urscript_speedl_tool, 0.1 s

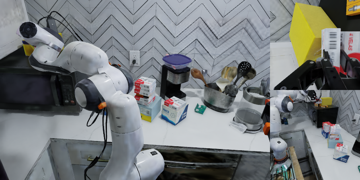R -512 379 1136, -23 46 86, 24 88 -40, 24. Camera 835, 0 51 86, 100 -1 0

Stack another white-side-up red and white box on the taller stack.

speedl(in_tool([0.003, 0.012, -0.017, 0.00, 0.00, 0.00]), a=5)
rq_move(68)
